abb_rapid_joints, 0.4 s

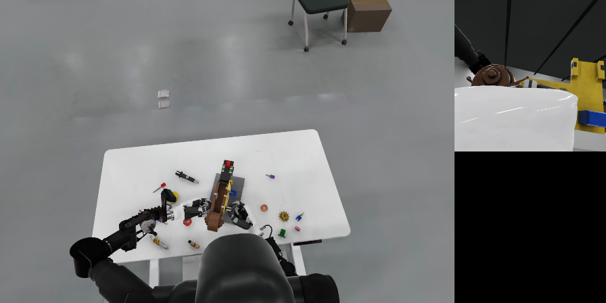R joints -8 0 49 85 -66 -3 38, 315 -14 213, 9 76 65, 96 -24 15, 16, tips -56 135 183, -64 171 194, -55 135 143, -77 133 138, -98 136 136. L joints -52 45 -2 -88 -4 -28 -4, 335 58 212, -26 -90 34, 78 -40 -47, 3, tips 22 141 188, 27 165 198, 30 137 150, 52 135 148, 72 138 148. Camera 2 -7 1229, 50 -1 -87, -6 -100 -2
T_ROB_R: MoveAbsJ [-8.0,0.0,49.2,84.7,-65.8,-2.5,37.8], vmax, fine, tool0;
T_ROB_R: g_MoveTo 15.6;
T_ROB_R: Set_thumb [-56.5,134.9,183.2];
T_ROB_R: Set_index [-63.7,170.6,194.2];
T_ROB_R: Set_middle [-54.9,134.7,143.2];
T_ROB_R: Set_ring [-77.2,133.3,137.7];
T_ROB_R: Set_little [-97.7,136.4,135.6];
T_ROB_L: MoveAbsJ [-51.8,45.4,-2.3,-87.8,-3.9,-28.0,-3.6], vmax, fine, tool0;
T_ROB_L: g_MoveTo 2.7;
T_ROB_L: Set_thumb [22.2,141.0,187.8];
T_ROB_L: Set_index [27.3,164.9,197.7];
T_ROB_L: Set_middle [29.7,136.9,150.4];
T_ROB_L: Set_ring [52.0,134.6,147.7];
T_ROB_L: Set_little [72.3,137.5,148.2];

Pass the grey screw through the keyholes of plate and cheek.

T_ROB_R: MoveAbsJ [-7.7,0.6,49.0,84.3,-66.0,-2.8,37.8], vmax, fine, tool0;
T_ROB_R: g_MoveTo 0.0;
T_ROB_R: Set_thumb [-56.6,134.8,183.2];
T_ROB_R: Set_index [-63.6,170.5,194.1];
T_ROB_L: MoveAbsJ [-51.8,45.4,-2.3,-87.7,-3.9,-28.0,-3.6], vmax, fine, tool0;
T_ROB_L: g_MoveTo 2.6;
T_ROB_L: Set_thumb [22.2,140.9,187.8];
